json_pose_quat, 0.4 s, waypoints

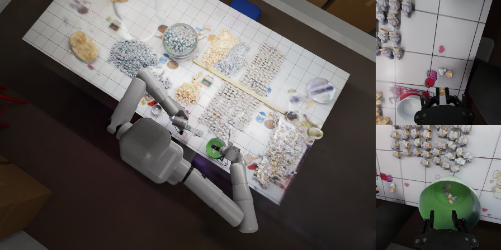R 206 -294 133, -1 21 -98, 9 -97 -21, 41. L 200 -29 66, -2 -7 -100, -98 -20 3, 13. Camera 110 -128 1303, 11 7 -99, 54 -84 0
{"right": {"position": [0.206, -0.294, 0.133], "rotation": [0.106, -0.993, -0.045, 0.001], "gripper": 0.041}, "left": {"position": [0.200, -0.029, 0.066], "rotation": [0.035, 0.774, -0.632, 0.016], "gripper": 0.013}}

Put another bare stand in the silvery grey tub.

{"right": {"position": [0.208, -0.297, 0.155], "rotation": [0.116, -0.992, -0.046, -0.006], "gripper": 0.042}, "left": {"position": [0.207, 0.037, 0.069], "rotation": [0.037, 0.785, -0.619, 0.017], "gripper": 0.000}}
